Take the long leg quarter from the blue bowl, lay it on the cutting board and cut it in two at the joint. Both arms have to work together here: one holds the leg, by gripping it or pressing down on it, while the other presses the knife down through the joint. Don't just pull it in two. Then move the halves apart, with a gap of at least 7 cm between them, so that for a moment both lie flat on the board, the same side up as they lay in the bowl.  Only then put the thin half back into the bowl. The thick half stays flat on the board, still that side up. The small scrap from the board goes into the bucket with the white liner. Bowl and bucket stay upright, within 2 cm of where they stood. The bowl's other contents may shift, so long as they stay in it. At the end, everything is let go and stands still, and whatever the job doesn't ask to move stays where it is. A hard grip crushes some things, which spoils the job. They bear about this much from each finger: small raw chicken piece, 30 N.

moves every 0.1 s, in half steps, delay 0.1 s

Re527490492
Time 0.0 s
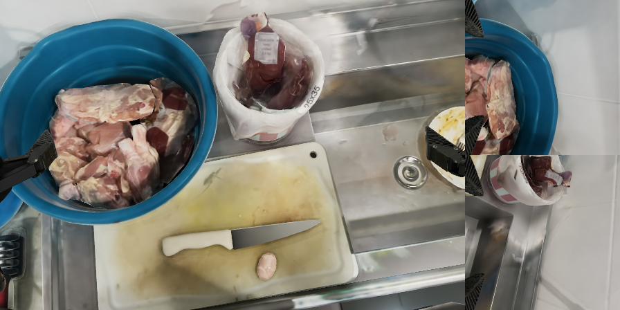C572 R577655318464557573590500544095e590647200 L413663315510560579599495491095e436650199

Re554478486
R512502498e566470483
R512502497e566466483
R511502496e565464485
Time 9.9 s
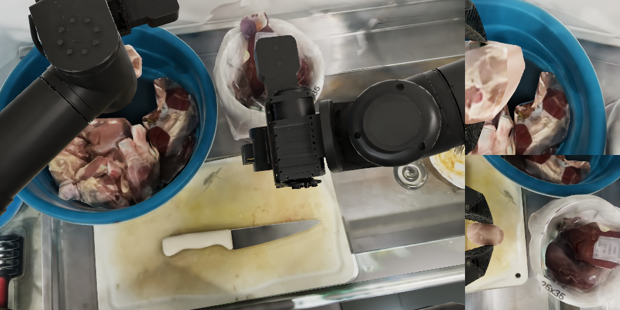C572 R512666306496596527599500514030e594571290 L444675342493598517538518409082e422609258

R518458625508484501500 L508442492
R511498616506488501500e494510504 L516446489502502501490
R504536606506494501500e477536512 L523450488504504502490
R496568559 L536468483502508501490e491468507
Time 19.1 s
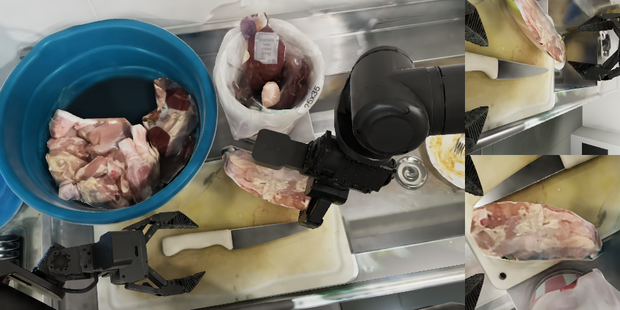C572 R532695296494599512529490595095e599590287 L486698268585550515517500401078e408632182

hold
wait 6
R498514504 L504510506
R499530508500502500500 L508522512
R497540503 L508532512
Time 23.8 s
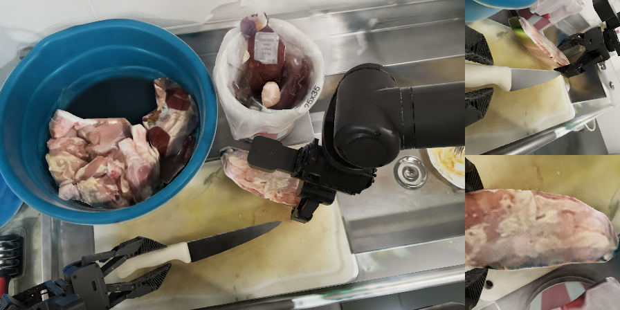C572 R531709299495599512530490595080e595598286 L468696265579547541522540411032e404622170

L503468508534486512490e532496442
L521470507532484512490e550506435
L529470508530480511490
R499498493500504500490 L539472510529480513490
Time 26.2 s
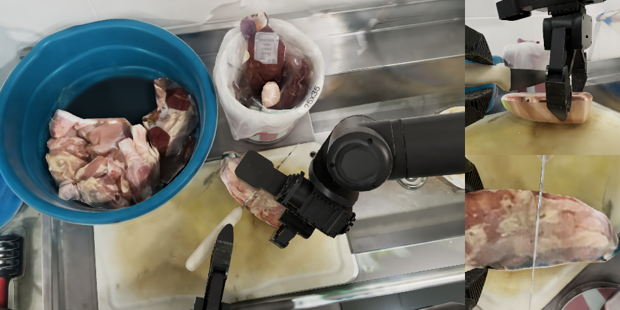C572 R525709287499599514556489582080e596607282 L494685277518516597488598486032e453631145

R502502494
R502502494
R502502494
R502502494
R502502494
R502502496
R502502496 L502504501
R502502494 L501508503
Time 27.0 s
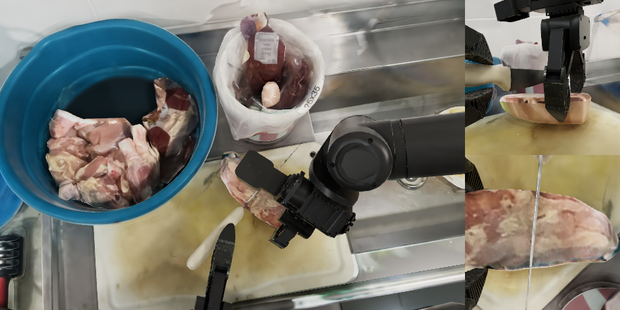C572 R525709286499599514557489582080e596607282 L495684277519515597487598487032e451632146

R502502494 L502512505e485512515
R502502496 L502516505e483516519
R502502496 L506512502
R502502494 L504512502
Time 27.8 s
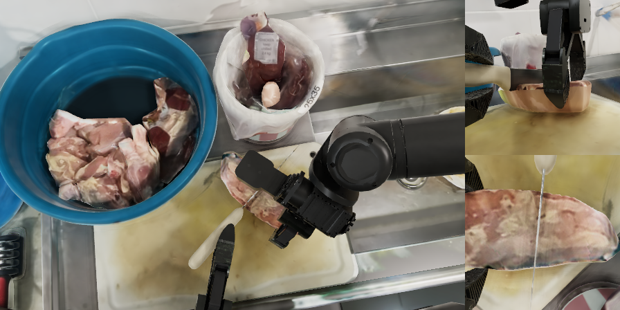C572 R525709286499599514557489582080e596607282 L495691277518516597487598486032e449635150

R502502494 L502512501
R502502496 L500516500
R502502496 L502518501
R502502494 L500524500e491510516
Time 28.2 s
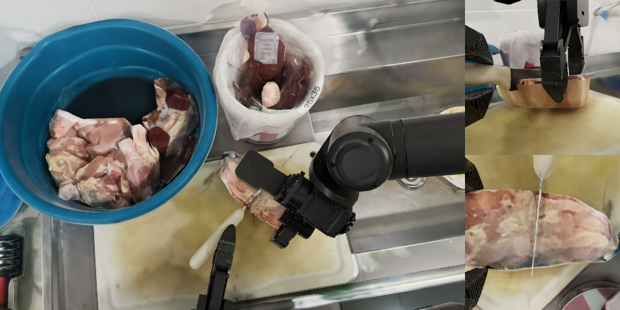C572 R525709286499599514557489582080e596607282 L495693278519514597487598488032e448636152

R502502494 L498520499e487510516
R502502496 L499522497
R502502496 L503518499
R502502496 L503518499
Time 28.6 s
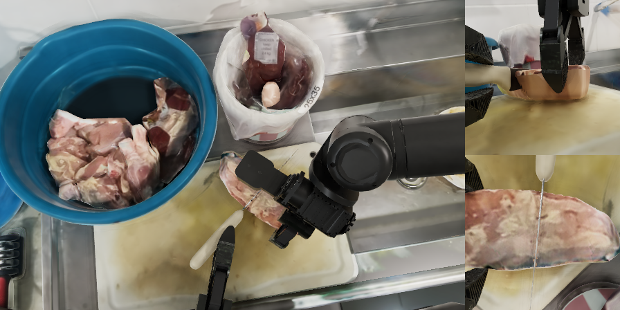C572 R525709286499599514557489582080e596607282 L495697278519515597487598487032e447638155

R502502496 L504516502
R502502496 L504514502
R502502496 L502512501e492508514
R502502496 L502514501e489508515
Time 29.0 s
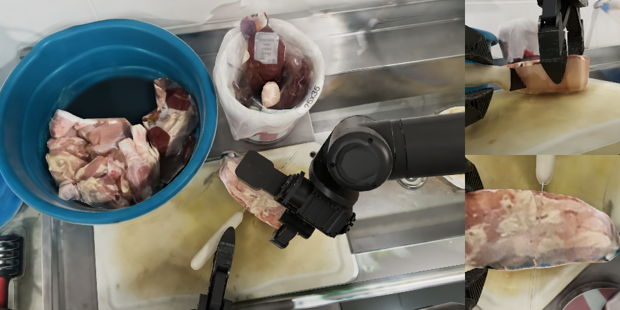C572 R525709286499599514557489582080e596607282 L495700278519516597487598487032e447639156

R502502496 L504510502
R502502496 L502504501
R502502496
R502502496
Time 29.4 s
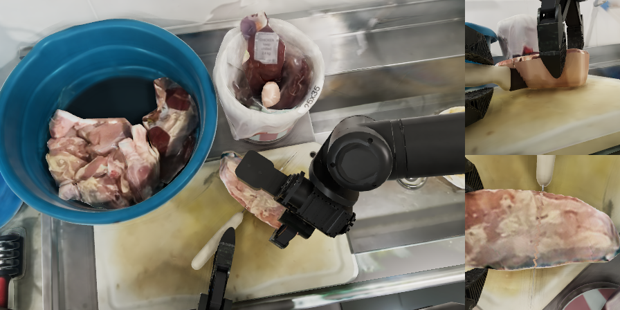C572 R525709286499599514557489582080e596607282 L495702278519515597487598487032e446640158

R502502496
R502502496
R502502496
R502502496
R502502496
R509496489 L498472495
R520492480 L493442491
R514492487 L495454491
R510492491502512501490 L488456486499502493490
R511492485502520501490 L480444480497504488490
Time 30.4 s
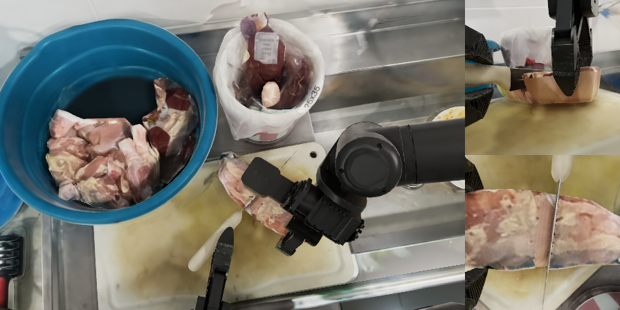C572 R528709283499599513557490581080e599607281 L494694276519515597488598487032e442637154

R515492480500520500490 L476440479498504488490
R511494479500526500490 L481464483490506483490
R507496479502536501490 L485486485483510473490
R507498473500538500490 L488492493481510472490
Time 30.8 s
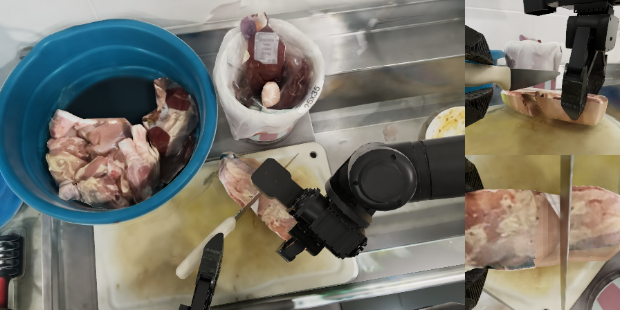C572 R530708279502599513571489569080e603609278 L491686272525518595501598481032e432630151

R509498469500538500490 L493494497479510473490
R507498473500540500490 L498496499479512473490
R506500470499540502490 L498498499481512474490
R507500473500538500490 L496502500478508475490
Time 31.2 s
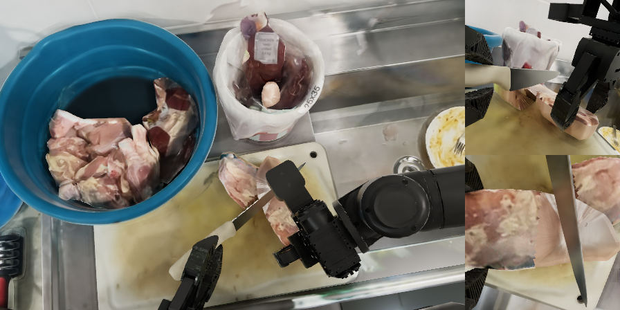C572 R532708273506599512588489546080e607614272 L490686271537527589519591464032e421625154

R509498474500538500490 L493504501476506474490
R505498478499538502490 L494506499476504474490
R507498479500538500490e506510487 L492510499475504476490
R505498483500538500490e501508492 L493510497475502476490
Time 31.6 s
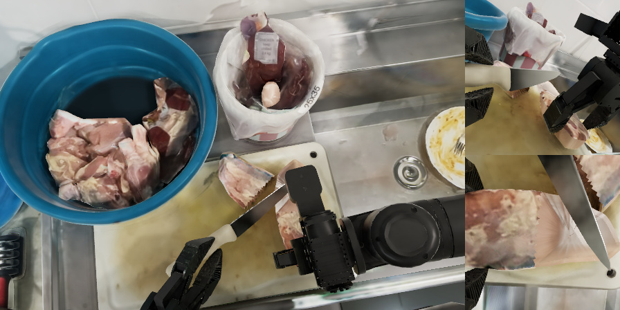C572 R533708268509599510598490519080e610618267 L490689270547535581535577447032e414622157

R505498485500538500490 L490512498475502478490
R503498488500538500490 L489518495472504479490e473490523
R500498485500538500490 L486520498473506482490
R498498490500538500490 L486522503473510482490
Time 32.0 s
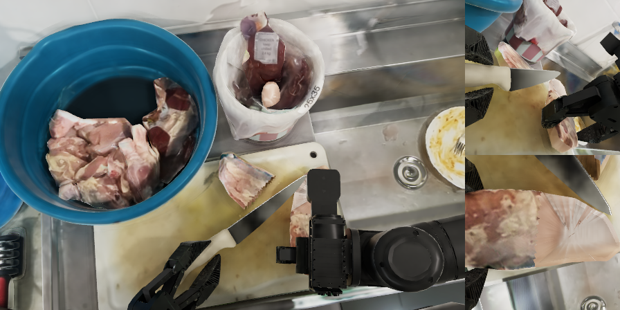C572 R535708265512599507599489490080e610621264 L488692268555542572546557432032e409621161

R496498489499538502490e486506507 L485524504472514484490
R498498495499538502490e480496520 L481526509473518486490
R498496499502536501490 L479526513475520487490
R495494507502536501490 L478526516476520490490
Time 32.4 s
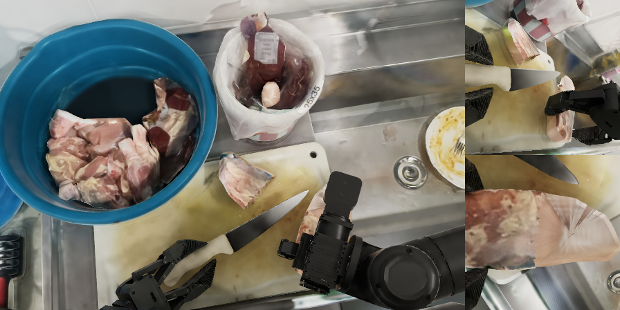C572 R536708263513599503592489462080e608622265 L486698267568548555543533416032e405621168

R496496500500536500490 L483526514476522490490
R497496503502536501490e470496524 L489526515476522490490
R495494502502534501490 L494524519478520490490
R493494506502520501490 L499512517488512493490
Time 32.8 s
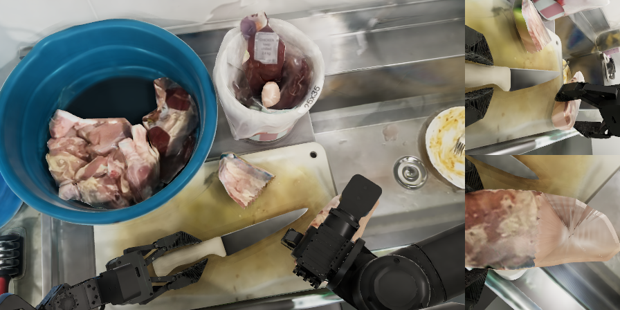C572 R536708263514599499577489438080e603623267 L484704268580551532530512406032e404626178

R493498501500514500490 L504508515493508497490
R497502501500514500490e480490520 L511510505493510497490
R497500503502512501490e482488523 L512510507493510497490
R494496508504508502490 L509508508494508498490
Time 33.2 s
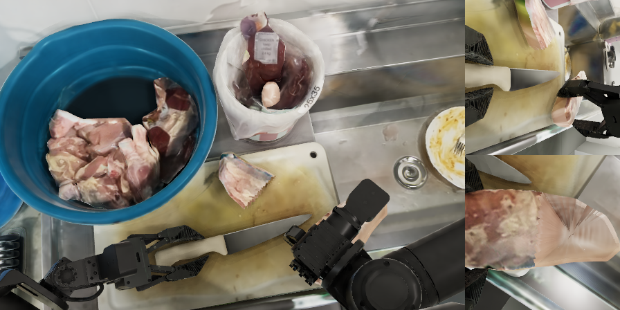C572 R536709262514599497569488429080e600623269 L485707269583551523523505403032e406631184

R493498506502508501490 L508506508494506498490
R497500503500508500490 L505504504496504498490
R497502503e485486520 L503506503
R497504503e486482522 L502508501
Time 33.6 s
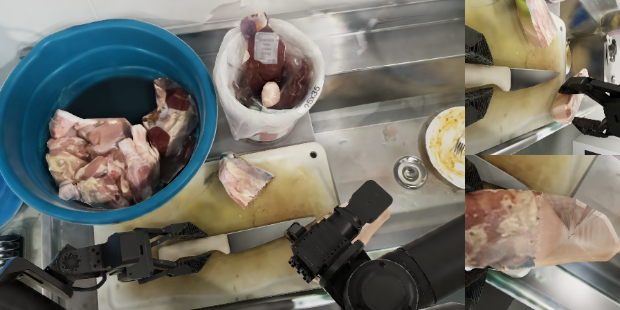C572 R536709263514599497565489425080e599623271 L486709270584551518520501402032e408633187

R494500508 L503506499
R495500507
R495500507
R495500507
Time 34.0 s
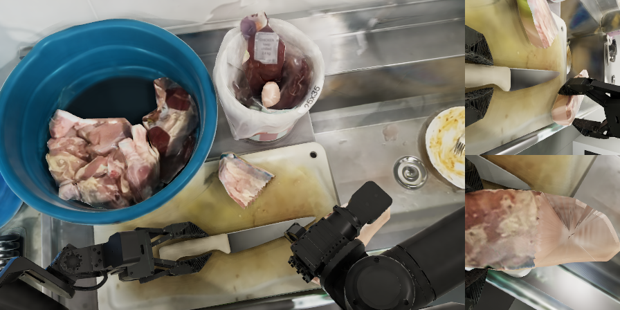C572 R536709263514599497565488425080e597621273 L486709270585550518520501402032e409634188

R498500506
R498500506
R498500506
R498500506
R498500506
R498500506502500501516 L500500500498502499523
R498500506502500501516 L500500500498502499523
R498500506502500501514 L499500502500500500520
R498498504502500501508 L501500503500498500509
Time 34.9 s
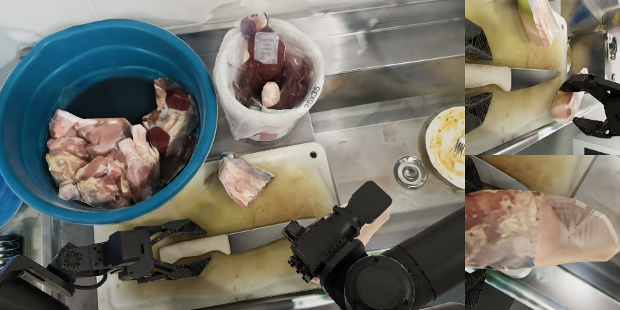C572 R536710263514599497565489425090e597621273 L486710270585550517519501402048e409634188

R497498503 L500500500
hold
hold
hold
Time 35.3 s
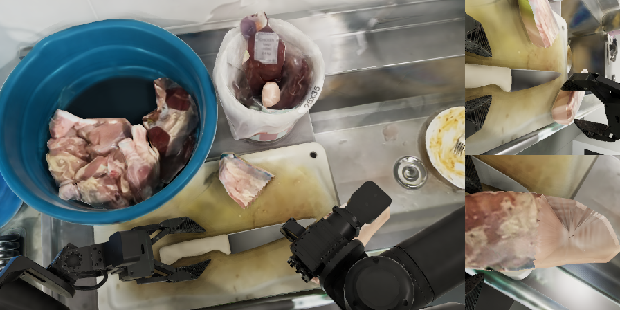C572 R536709263513599498565489425095e597620273 L486710270585550517520501402053e408634188

R495468502 L505468493
R493438501 L509440489
R500414520504488502500 L518426493505508513500
R514402532506480501500 L529424497506512527500
R539426552511472500500e548400530 L537432510509516530500
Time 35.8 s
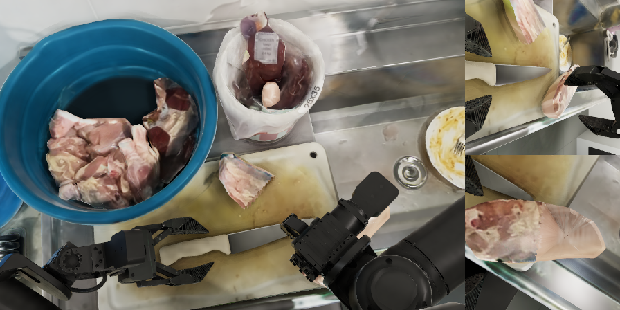C572 R536696264513599499569490428095e598613278 L489699268581556515517502401053e404629187

R554454561513464501500e575396508 L540446517511518531500
R568464564513464499500 L540456519511516531500
R570468565516468498500 L542454523511516531500
R571472563516468498500 L536462527511518531500
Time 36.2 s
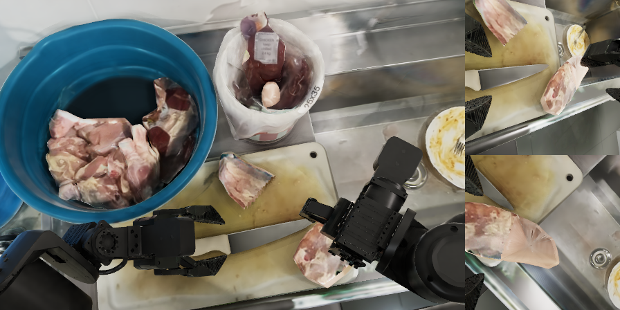C572 R545687274511599510586495449095e612595278 L495691271566574510505509401053e403629196

R570472561513466499500 L537464531511518531500
R571470563513468499500 L529474534510516533540
R571470568513470499500 L531476535511518531540
R570472565513468499500 L523484538510518533532
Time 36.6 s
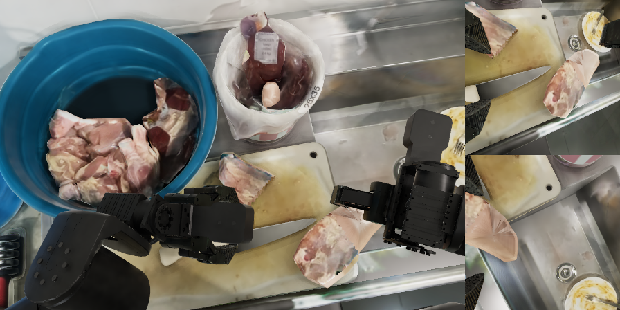C572 R558682285507598521597499475095e629582264 L500685276548587508490514402070e410633216

R569470567515468500500 L517490542509518534515
R556476552511478500500 L512496547509518534505
R541482542508488501500 L509498550511516535500
R518488523506494501500 L506502553511516535500
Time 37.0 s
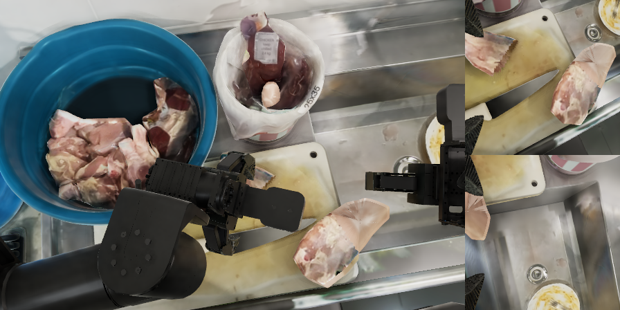C572 R569678295501596529600500496095e639579247 L503684284526596508474515405095e419629238

R509494510 L504502552509516534500
L501506553509516534500
L503510554509516534500e558442577
L499532548508512527500e548456556
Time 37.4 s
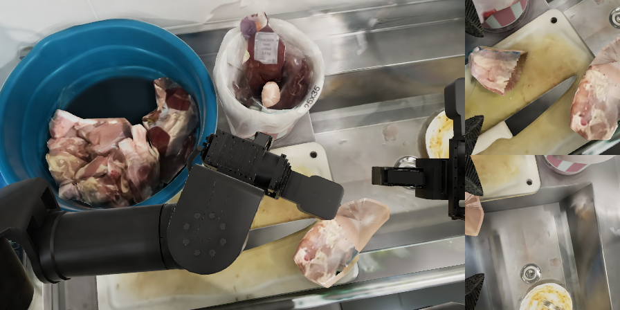C572 R570677297501595531600500498095e640579244 L504686293504599511460512409095e430623253

L493544547510510522500
L492546523503504512500
L495536511
L496520505
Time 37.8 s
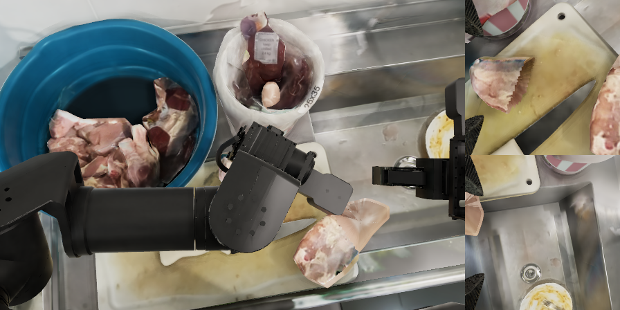C572 R571677297501595531600500498095e641579244 L504693300492598516454510412095e436618260

L498508499e502494505
Le501492507
L500498504
hold
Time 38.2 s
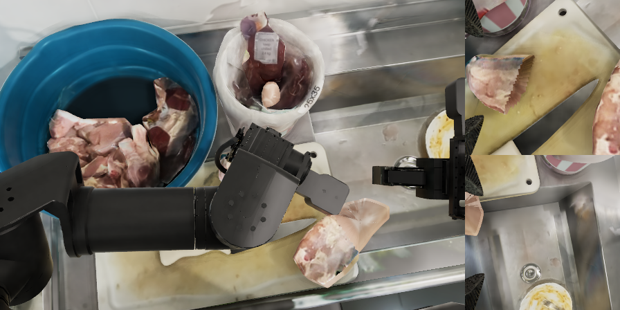C572 R571677297501595531600500498095e641579244 L503695300492599515454510412095e437618260

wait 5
L501514498
L502528496500496500500
L498540495
L496542498
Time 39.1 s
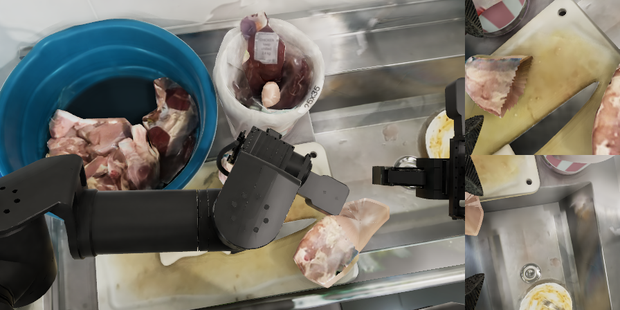C572 R571677297501595531600500498095e641579244 L504698300492598516455511411095e437620259

L496530500
L498524499
L499522502
L497522501
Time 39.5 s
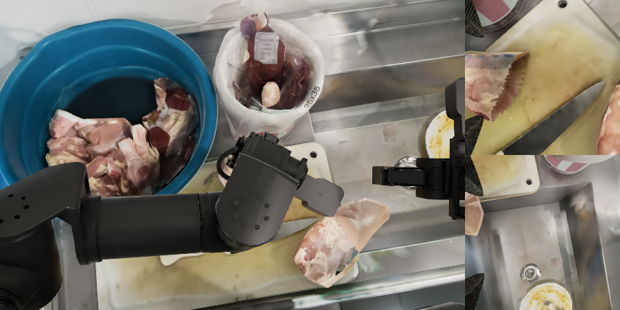C572 R571677297501595531600500498095e641579244 L503704301492598516455511411095e438622257

L497518501
L500516500
L500514500
L499514502
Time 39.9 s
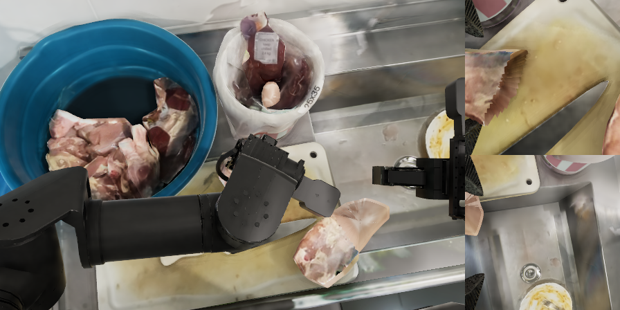C572 R571677297501595531600500498095e641579244 L503708301492598516455510411095e439624256

L499514502
L500510500
L501504498
L500500500500500500460
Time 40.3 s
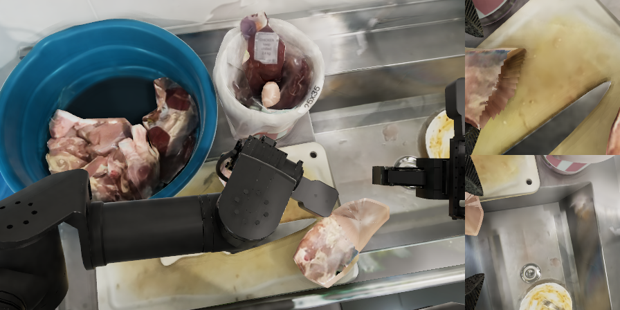C572 R571677297501595531600500498095e641579244 L503710301492598516455510411095e439625256

L500500500500500500460
L500500500500500500460
L500500500500500500460
L500500500500500500460
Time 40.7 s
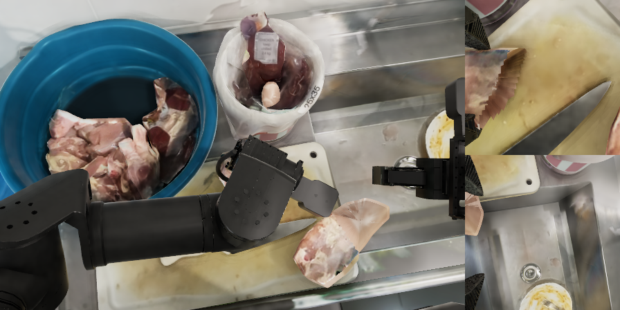C572 R571677297501595531600500498095e641579244 L503710301492598516455510411066e439625256

L500500500500500500460
L500502500500500500460
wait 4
L503470497
L506440496
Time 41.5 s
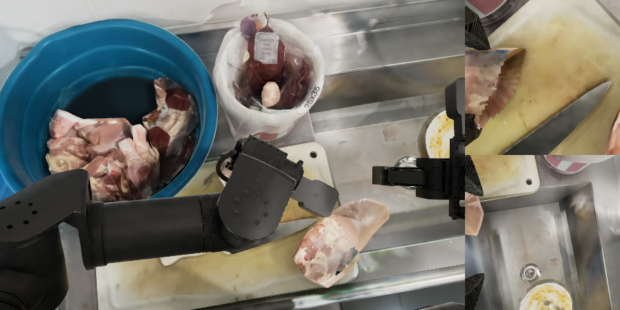C572 R571677297501595531600500498095e641579244 L503709301492599515456510411066e439624256

L513406501
L512388503
L515380505
L516378503
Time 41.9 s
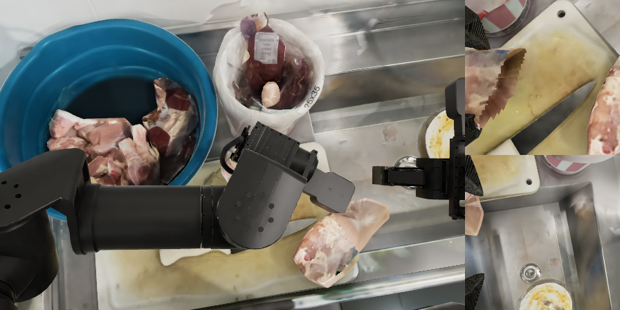C572 R571677297501595531600500498095e641579244 L505691299491599514456509411066e438616261

L510378507503498497490
L503380512e498402540
L467404531505488498490e475406526
L430422555512478498490
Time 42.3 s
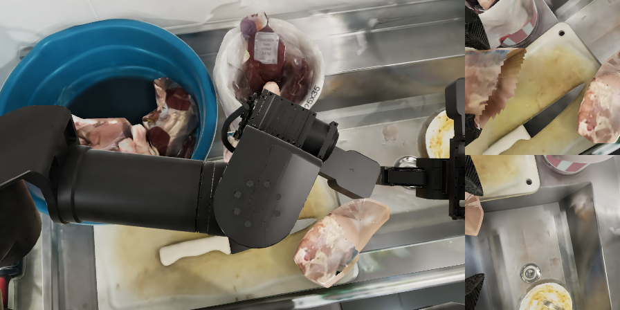C572 R571677297501595531600500498095e641579244 L505669300492599513458509410066e437603267

L405460559510470498490
L403484558508470497490
L399496557505470498490e442478477
L397498556505470498490e447478477
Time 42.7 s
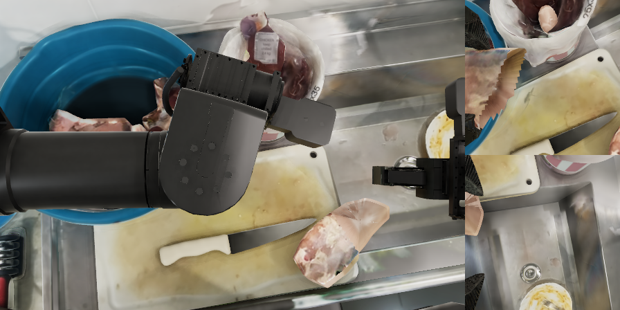C572 R571677297501595531600500498095e641579244 L488662311491598518476515404066e426595265

L394490563508470497490
L396496560506468496490
L397500558506468496490
L399502557505470498490
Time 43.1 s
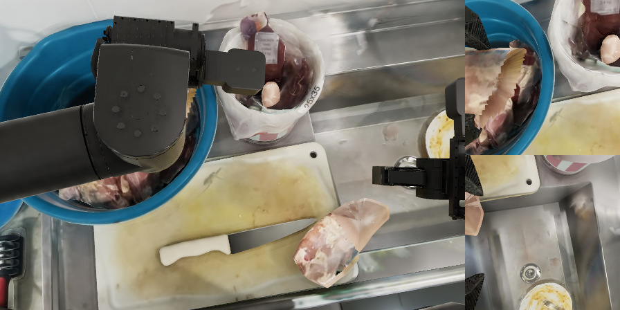C572 R571677297501595531600500498095e641579244 L467662323489597520497520402066e417594260

L403516558503470497490
L407530560502470496490
L422558554496474498490
L438578552496480500490
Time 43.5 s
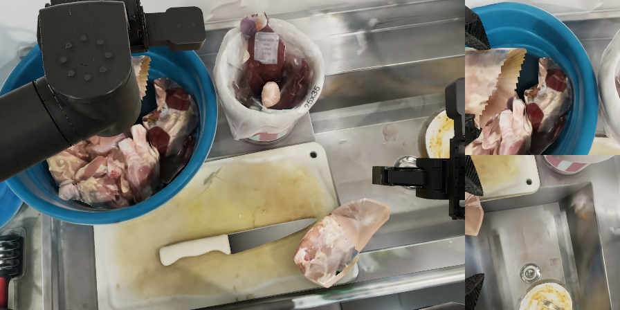C572 R571677297501595531600500498095e641579244 L448666335486597519517522404066e415597258

L466596542492486499490
L476604535489488500490
L485604530489492500490
L484600526491492500490
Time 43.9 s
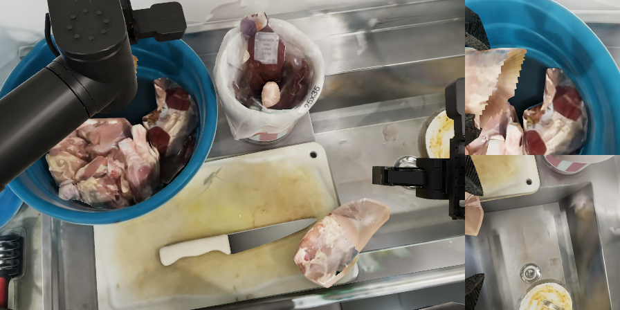C572 R571677297501595531600500498095e641579244 L441686345485598513526517405066e425605261

L484586517496494500490
L486574507
L488554502
L494538499
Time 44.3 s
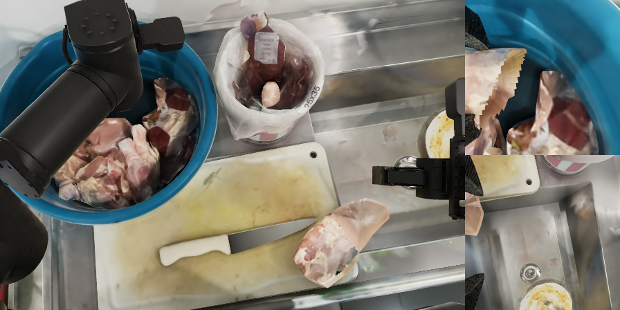C572 R571677297501595531600500498095e641579244 L438702348484598510528514405066e436611264

L496522500
L496516500
L499508502
hold
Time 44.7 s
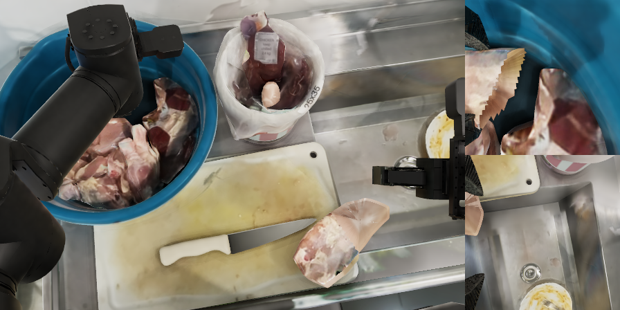C572 R571677297501595531600500498095e641579244 L437707348484598510528514405066e440612264

hold
hold
hold
L500498500498500499516
L500498500500500500516
